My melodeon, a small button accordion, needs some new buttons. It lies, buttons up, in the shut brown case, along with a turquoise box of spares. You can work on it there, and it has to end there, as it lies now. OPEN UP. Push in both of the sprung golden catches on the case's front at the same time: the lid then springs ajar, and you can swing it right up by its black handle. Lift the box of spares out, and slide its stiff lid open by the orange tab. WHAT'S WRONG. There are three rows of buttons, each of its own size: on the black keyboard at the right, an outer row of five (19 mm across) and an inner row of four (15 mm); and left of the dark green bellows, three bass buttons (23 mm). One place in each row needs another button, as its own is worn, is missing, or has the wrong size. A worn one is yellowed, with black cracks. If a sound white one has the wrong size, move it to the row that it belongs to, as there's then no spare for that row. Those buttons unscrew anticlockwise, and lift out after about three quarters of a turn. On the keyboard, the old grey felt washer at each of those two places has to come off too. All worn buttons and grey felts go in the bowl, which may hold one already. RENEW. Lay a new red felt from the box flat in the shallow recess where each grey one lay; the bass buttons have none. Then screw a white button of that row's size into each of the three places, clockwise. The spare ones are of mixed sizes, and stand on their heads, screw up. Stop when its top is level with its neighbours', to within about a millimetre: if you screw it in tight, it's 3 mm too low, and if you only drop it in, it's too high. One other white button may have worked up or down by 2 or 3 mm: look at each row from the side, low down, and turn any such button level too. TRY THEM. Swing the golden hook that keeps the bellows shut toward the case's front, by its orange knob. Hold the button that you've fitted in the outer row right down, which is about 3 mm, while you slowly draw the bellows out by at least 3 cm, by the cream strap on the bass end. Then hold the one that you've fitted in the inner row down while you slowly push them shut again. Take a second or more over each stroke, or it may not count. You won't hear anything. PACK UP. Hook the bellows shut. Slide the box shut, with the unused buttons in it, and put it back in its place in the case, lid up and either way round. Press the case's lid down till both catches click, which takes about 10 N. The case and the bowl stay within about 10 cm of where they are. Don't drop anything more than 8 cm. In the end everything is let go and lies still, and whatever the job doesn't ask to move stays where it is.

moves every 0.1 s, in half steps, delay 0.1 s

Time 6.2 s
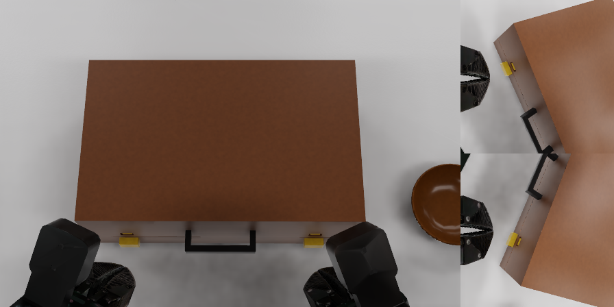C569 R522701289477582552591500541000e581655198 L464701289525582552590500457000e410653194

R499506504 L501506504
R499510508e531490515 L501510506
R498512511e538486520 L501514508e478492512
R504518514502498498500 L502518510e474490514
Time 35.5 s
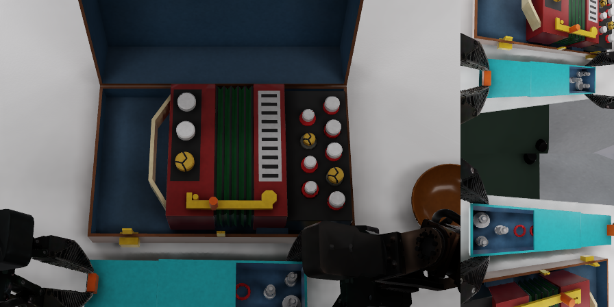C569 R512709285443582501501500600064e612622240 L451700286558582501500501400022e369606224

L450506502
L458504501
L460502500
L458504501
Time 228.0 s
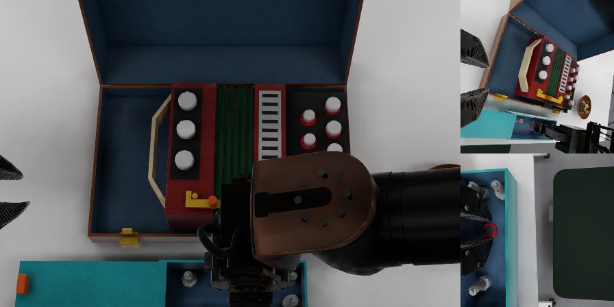C569 R501712288501600500400501500020e578609276 L440677307570568521530499405029e366592221

R500452502
R497440505
R504434514502488502500
R512432522502476502500
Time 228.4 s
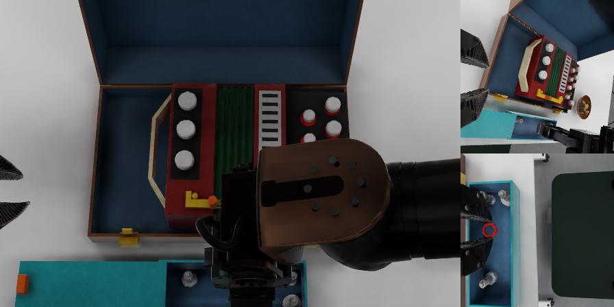C569 R502704287501600499400501499020e580605277 L440677307570568521530499405029e366592221

R525438541502468502500
R532448550502464502500
R542458558502464500500
R542464560502466500500e503472504
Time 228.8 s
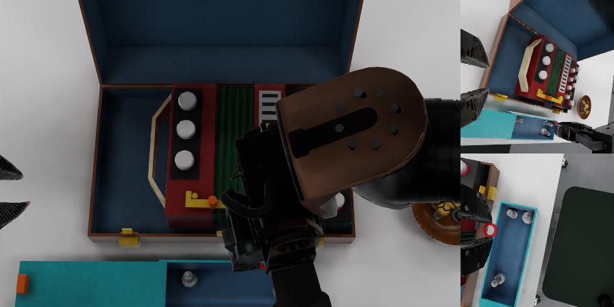C569 R508692294500600499404500470020e582595278 L440677307570568521530499405029e366592221

R545472564502466500500e498480502
R542476562502466500500
R543482564502466500500
R542486562502466500500
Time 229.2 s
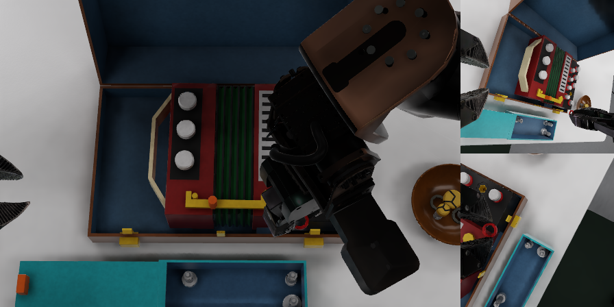C569 R517688305500600499416500446020e581591279 L440677307570568521530499405029e366592221

R526490538502482500500
R519496531502484502500
R523502533500478502500
R523502533500480500500
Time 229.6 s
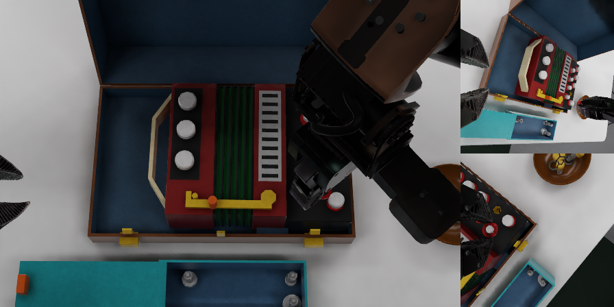C569 R523688312501600500425501434020e579590280 L440677307570568521530499405029e366592221

R509500521500488500500
R504506514500490502500
R504512514500488502500
R503512508498490500500e490486504
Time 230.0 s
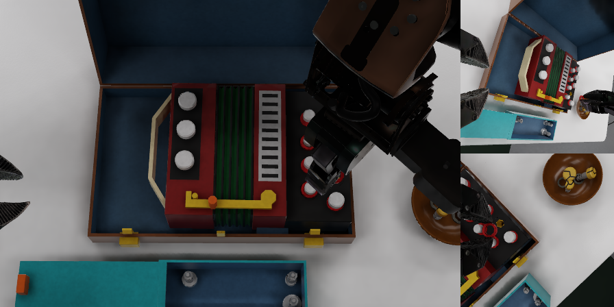C569 R526689317501600500432501427020e578591280 L440677307570568521530499405029e366592221

R501510506500492500500e491478506
R510508513504490497500
R508510509500490500500
R505508507500492500500
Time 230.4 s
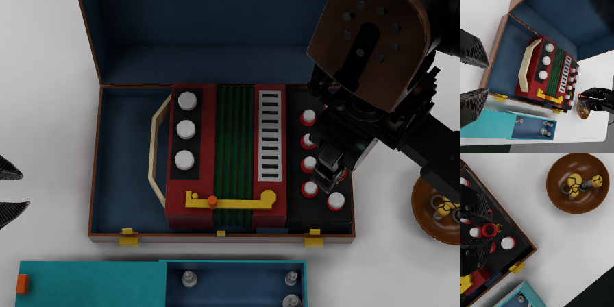C569 R527692319500600500438500422020e576589281 L440677307570568521530499405029e366592221

R503508504500494500500e494484503
R500504500e494484503
R503498504
hold
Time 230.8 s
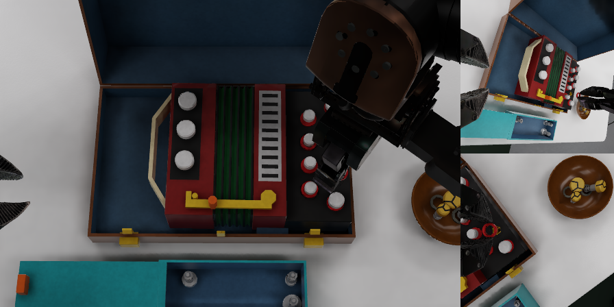C569 R528693319500600500439500420020e576588281 L440677307570568521530499405029e366592221

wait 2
R498504502
R498508502
R498516500
R498520502
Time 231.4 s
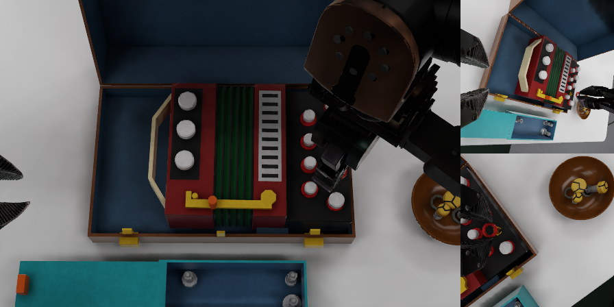C569 R528694319500600500440501420020e575588281 L440677307570568521530499405029e366592221

R498520500
R498514500
R500512500e492494503
R500514500e492494503
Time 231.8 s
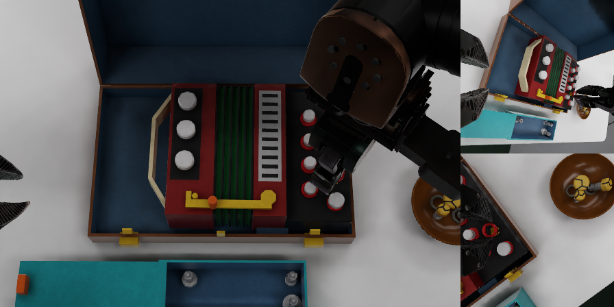C569 R527698319500600500440500420020e574590281 L440677307570568521530499405029e366592221

R504514501
R502510500
R500508500
R500504500
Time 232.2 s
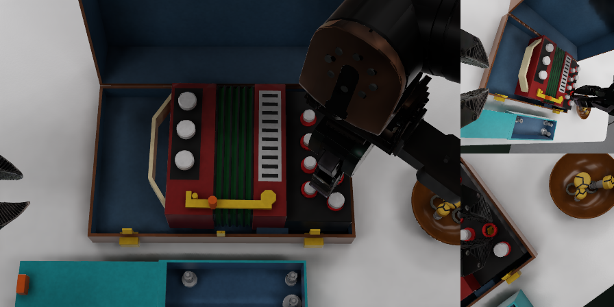C569 R527700319500600500440500420020e574589282 L440677307570568521530499405029e366592221

hold
hold
hold
R500502500500500500514
R500500500500500500506
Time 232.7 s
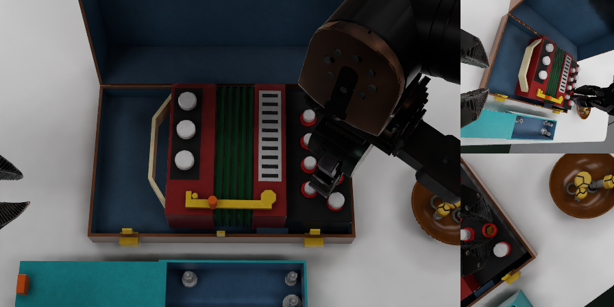C569 R527700319500600500440500420022e573590282 L440677307570568521530499405029e366592221

hold
hold
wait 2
R500486500
R500472500
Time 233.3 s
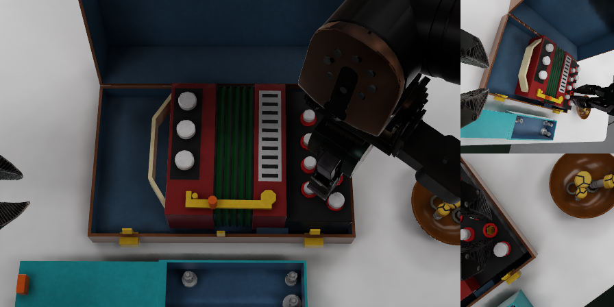C569 R527700319500600500440500420026e574589282 L440677307570568521530499405029e366592221

R499464504
R496464503
R498478502
R498490502
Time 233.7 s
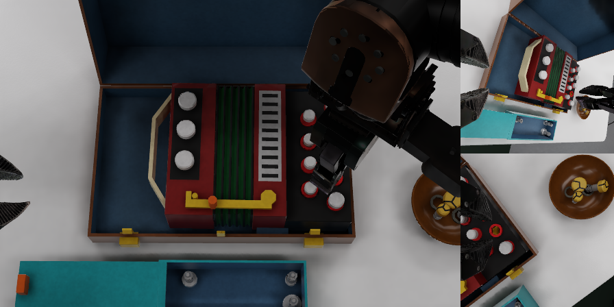C569 R527694319500600500440500420026e574586281 L440677307570568521530499405029e366592221

hold
hold
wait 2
R498486498501494516509 L521504493504506515488
R497476496501488530509 L540506483507512529488
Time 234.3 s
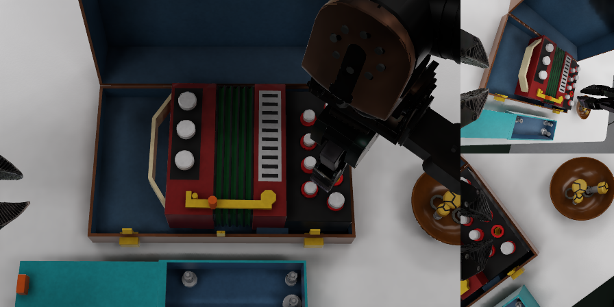C569 R527693319498600500441499420027e576586281 L440678306568570521530500404028e367592222

R502470498504486536507 L560498480507516531490
R497470492504486536500 L556500481507516531500
R501470492504486536500 L555502479505518532500
R499470492504486536500 L556504481505520532500
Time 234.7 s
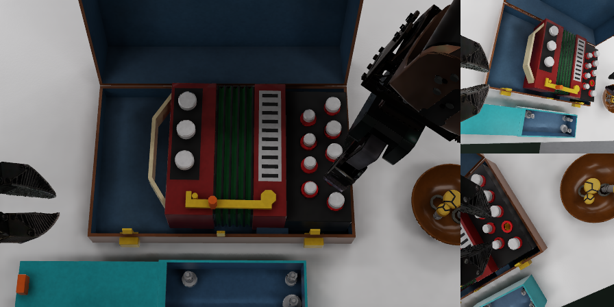C569 R527687319473596501451487414034e593584273 L449680303552584518520509402018e368591229

R503474491505488534500 L556506483505520532500
R504474489506488536500 L554508481503520532500
R506478487506488536500 L553508479501520530500
R506480487507490533500 L552510482501520530500
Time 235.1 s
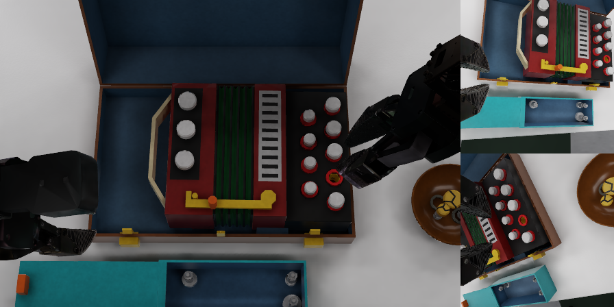C569 R527680318446584501466480408034e608586261 L460682298530594514502514401017e378591251

R504478485508490535500 L552512482501520530500e586510608
R506478485508490535500 L552514482499520531500e602514603
R510480486510490535500 L551520480497520531500
R511480490510492535500 L548520484497520531500
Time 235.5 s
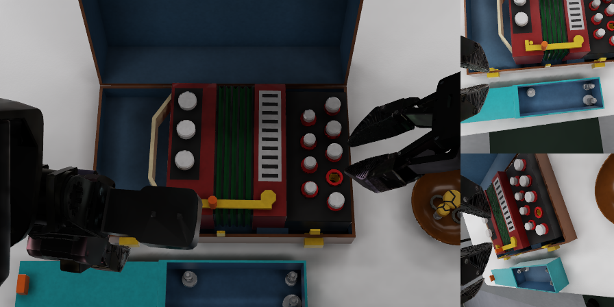C569 R527673316426567501480479404034e616590251 L470685294510599510485512402017e397592271

R511482490510494535500 L546524485495518531500
R511482490509494533500 L544526483493518532500
R512482488511494533500 L538534482491518532500e639470545
R513482490512496535500e505540479 L533536489493518532500e639460532
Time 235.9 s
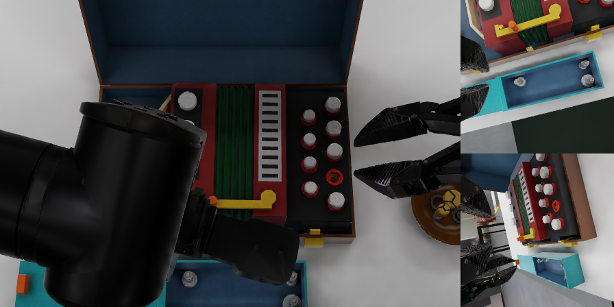C569 R528668313411546501490484402034e619596245 L479691289489599504470501405017e423591284

R512486488511498533500e501542482 L519534505495516529500
R511490490508498527500 L510534500494514525500
R509492492507498521500 L503530506495510521500
R507490493510498523494 L503516504490532512500
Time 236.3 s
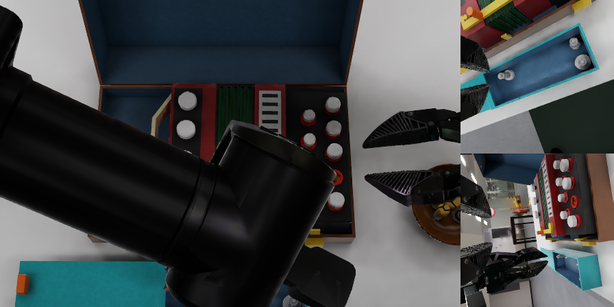C569 R530664311404529501495489401034e619602243 L482697289473596502462491408017e443586287

R506490489510498525494 L499504506486548504500
R507494491507500521495 L487496508488548504500
R505500495504500510500 L489498506494528503500e484490501
R505498495504500510500 L492498503490538502500e476492502
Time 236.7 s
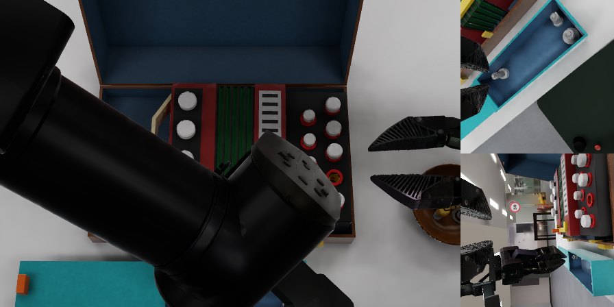C569 R531662309401514501498495400029e617608243 L483698290470595503436482425017e448577286

R505492493507500517500 L497502492480560501500
R503500491504500512500 L490500500486546502500
R503502493504500510500 L489498506486548502500e474494500
R505492495506500513500 L496498503480568501500e466502501
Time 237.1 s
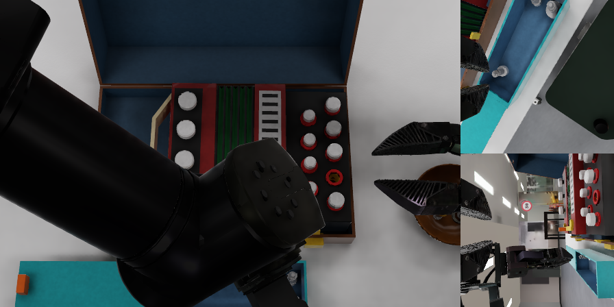C569 R532659308400504502498499400029e616611243 L483698289471596503413475458017e445574286

R503502493503500508500 L492502501476574504500
R500506498 L492500503476576504500
L495498509488544502500e484512503
L495498509498510500500e480518503
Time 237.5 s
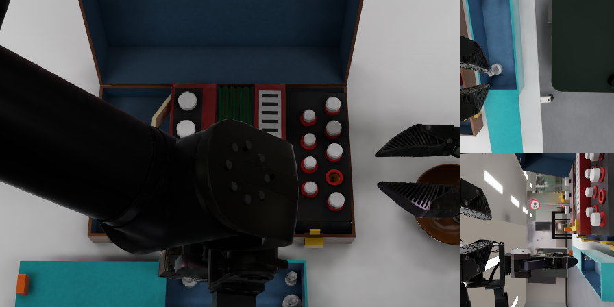C569 R532660308400500501499500400029e615613243 L482698290470595503405470507017e442574286

L502504498
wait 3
L502504500
L504506499
L504514501e480540503
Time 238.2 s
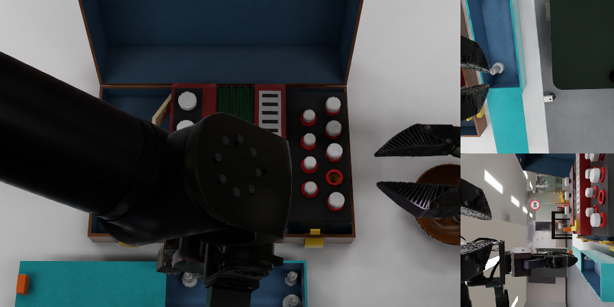C569 R532660308400501501499500400029e615613243 L482699289471596502404471506017e439576286

L504522501500498500500e474554504
L503526493
L503520495
L502516500e484538499
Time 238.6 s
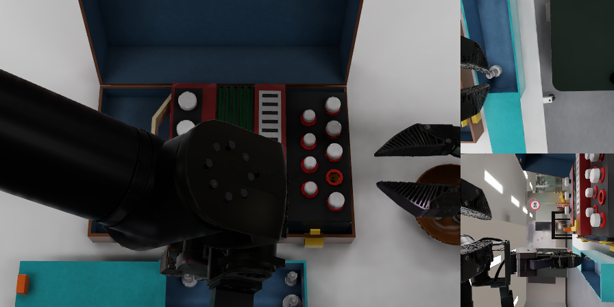C569 R532660308400501502498500400029e615613243 L483703289471596501404471505017e436584287

L500512500e478542500
L501514494
L502514498
L500512500
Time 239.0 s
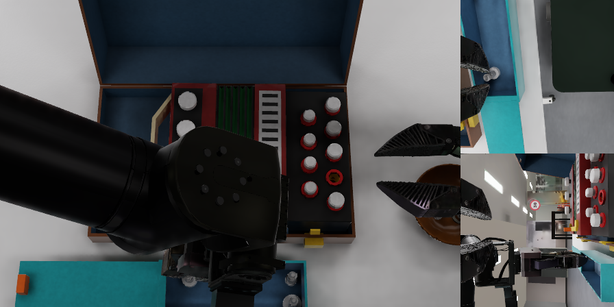C569 R532660308400501502498500400029e615613243 L483705289471596502404471505017e434589286

L500508498e485530496
L500506498e481536495
L501506494500498500482
L502502498500500500482
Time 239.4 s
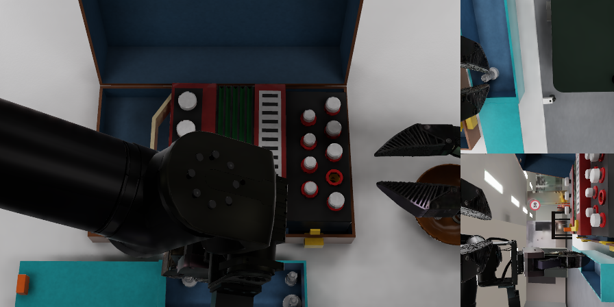C569 R532660308400501502498500400029e615613243 L483707289471596502404471505013e432593286

L502500500500500500487
L500500500500500500487
L500500500500500500487
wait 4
L500486500
L500472500
L500454502
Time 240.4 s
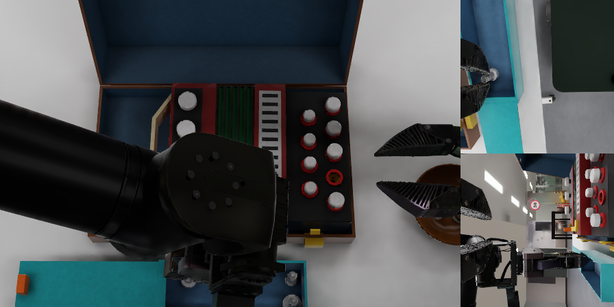C569 R532660308400501502498500400029e615613243 L483704289471596502405471505013e430593286

L500444502e473486496
L505444503500500486490e444488491
L511452502500500472490
L507456507501500467490
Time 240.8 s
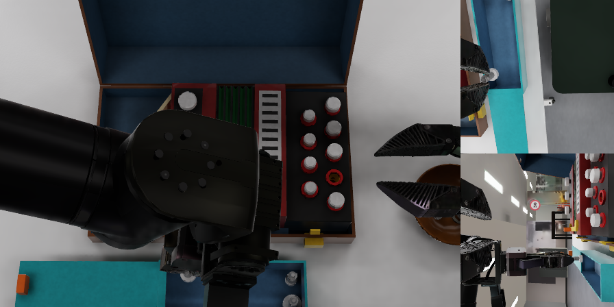C569 R532660308400501502498500400029e615613243 L483695289477597501403477505013e423590284

L508458509500500464490
L508460509500498464490
L508460511500498464490
R490500500 L512462510500500462490
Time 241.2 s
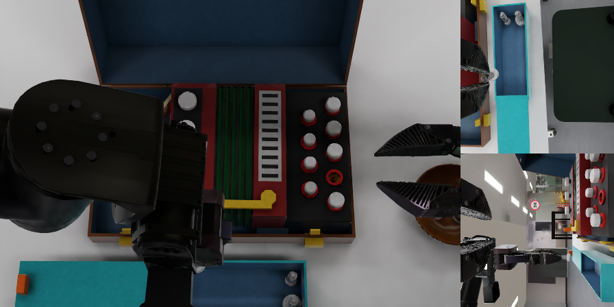C569 R532660308400501502498500400029e615613244 L486687291506600501400506505013e405587277

R478500500 L510462515500498464490
R471498498 L510464515500498464490
R473498498 L513464516500498462490
R473498498 L511466517498498464490
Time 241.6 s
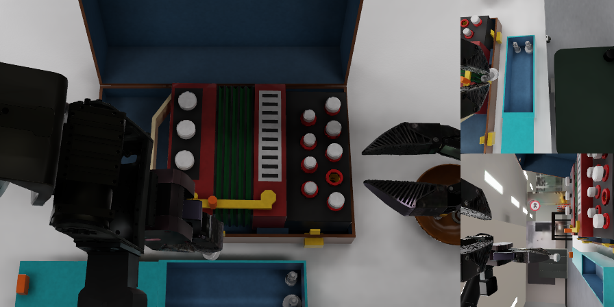C569 R528660308400501502498500400029e614613244 L489679293534594500406534504013e393587269

R471500497 L511468518498498464490
R475500496 L513470520500498464490e464524463
R481500497 L511472520500498464490e471526468
R486500498 L515474520498498464490
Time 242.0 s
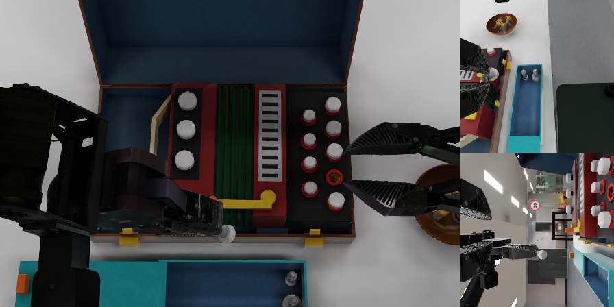C569 R523660308400501502498500400029e614613245 L493673296555583500417555504012e386589263

R485500496 L514476522498498464490
R489500498 L514476524498498464490
R495500497 L514478524496496464492
L516480524497498466492
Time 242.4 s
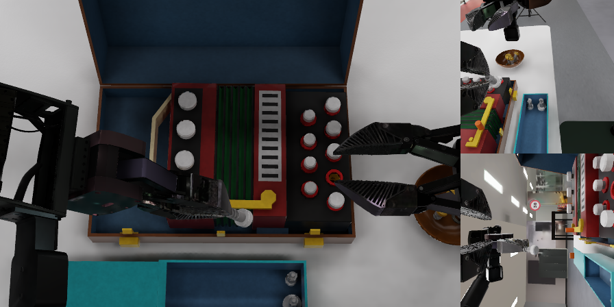C569 R521660308400500502498500400029e613613246 L497667300576565499435576503008e383593259

L516482524499498466492
L518482525498498464492
L520484523498498464492
L520490525498500464492
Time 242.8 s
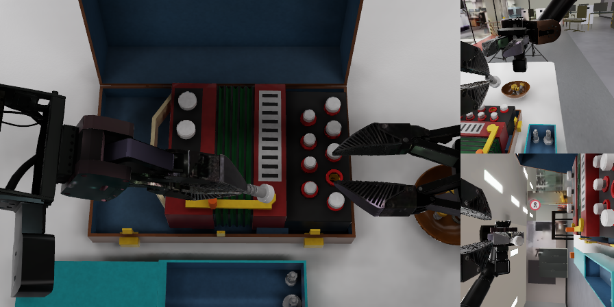C569 R521660308400500502498500400029e613613246 L501662304591542499458591501008e385598260

L522492523496500464492
L511500517497498482492e517532507
R492500501 L501506506e504518497
R486500500
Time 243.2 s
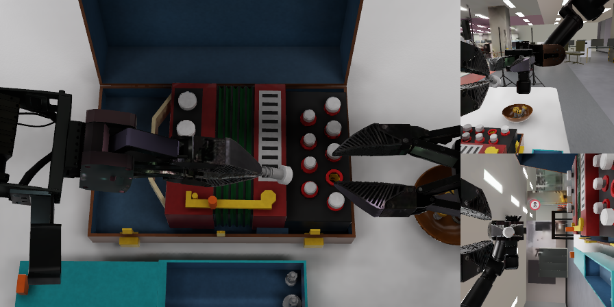C569 R521660308400501502498500400029e613613246 L505660308597524499476597500008e388603262

R480500499
R478500500
R480498499
R482498499
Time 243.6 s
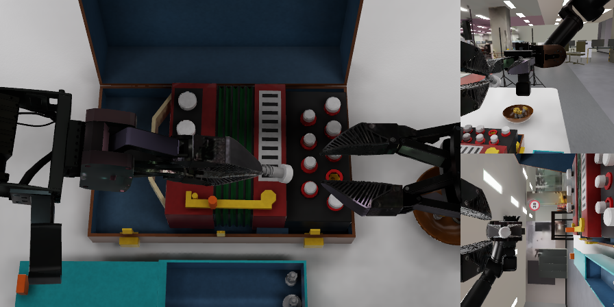C569 R518660308400501502498500400029e613614247 L504660308597524499476597500008e388604262

R488500498
R486500498
R486500500
R486498498
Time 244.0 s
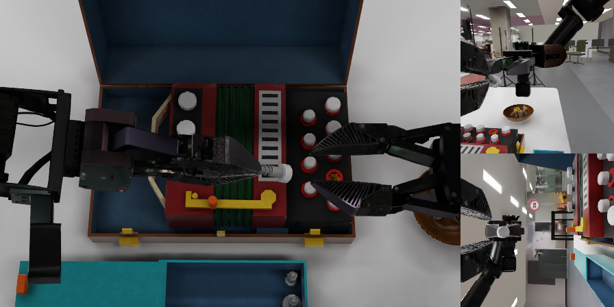C569 R515660308400501502498500400029e612614247 L504660308597524499476597500008e388604262

R494500499
hold
hold
hold
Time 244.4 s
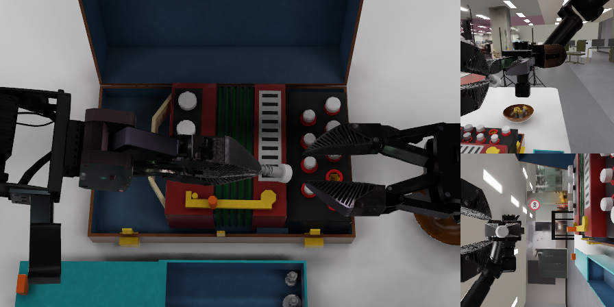C569 R514660308400501502498500400029e612614248 L504660308597524499476597500008e388604262

L500500500499500496492
L500500500500500490492
L500500500499500482492
L500500500498500476492
L500504498500500474492
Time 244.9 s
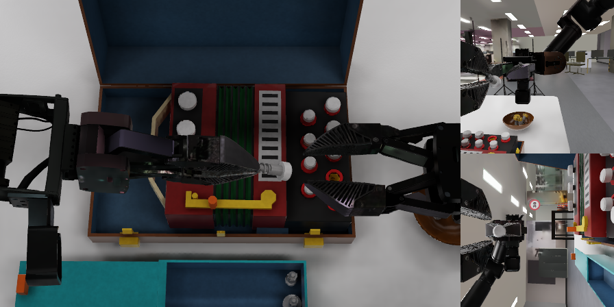C569 R514660308400501502498500400029e612614248 L504659308599515499485599500008e389606262

L500504498500500472492
L500504500498500472492
L498506500498500474492
L498504500500500474492
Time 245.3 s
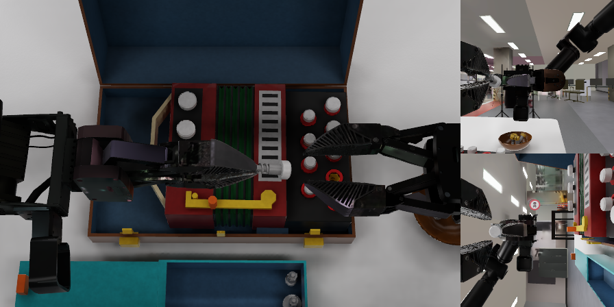C569 R514660308400501502498500400029e612614248 L503659308600495499505600500008e393613263

L500504500500500474492
L502504500499500480492
L500506500498500488492
hold
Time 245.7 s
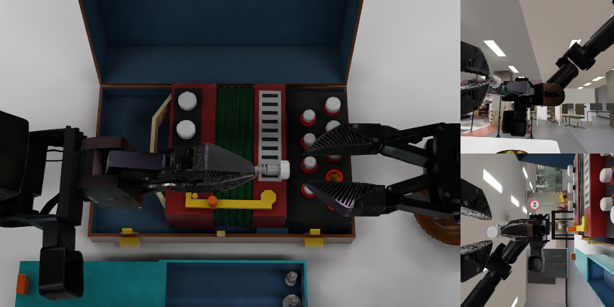C569 R514660308400501502498500400029e612614248 L503660308598479499521598499008e398618264

hold
hold
hold
hold
hold
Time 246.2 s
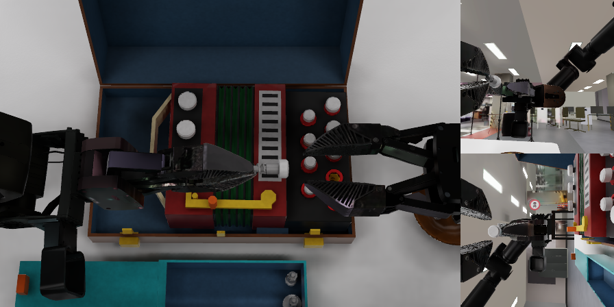C569 R514660308400501502498500400029e612614248 L503660308597478499522597499008e399619265

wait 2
R496498499498498502500
R492498499499498506500
R486498500501496506500
R486500498501496506500
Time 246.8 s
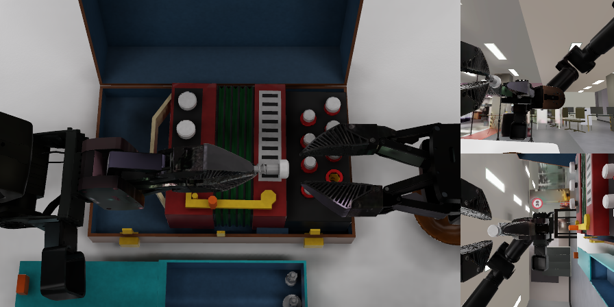C569 R513660307400498500500499400029e611615248 L503660308597477499523597499008e399619265

R488496502
R490500500
R488498502500500502500
R486496500
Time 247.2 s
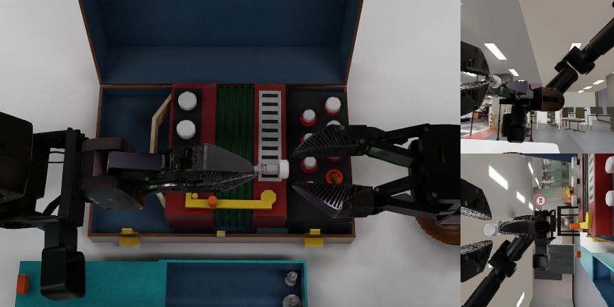C569 R510660307400496499501500400029e609617250 L503660308597477499523597499008e399619265

R490498502
R492498501
R494498501500500500479
R498498500500500500479
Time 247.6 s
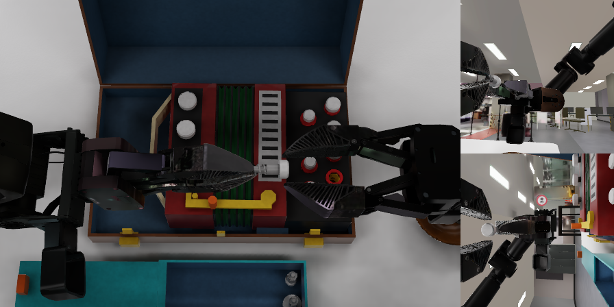C569 R509660307400495499501500400026e608618250 L503660308597477499523597499008e399619265

R498496500500500500485
R498496500500500500491
R498496500500500500491
R498498500500500500491
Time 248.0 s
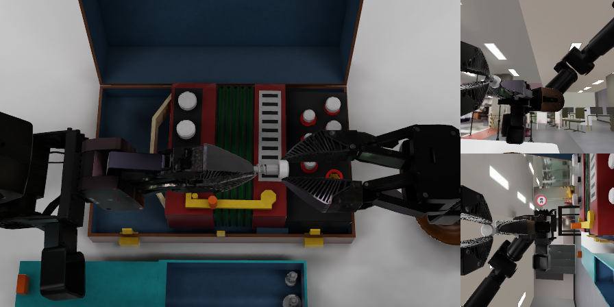C569 R509660307400495499501499400018e608618250 L503660308597477499523597499008e399619265

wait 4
L502500500500500500515
L502500500500500500515
L502500500500500500513
L500498500500500500506
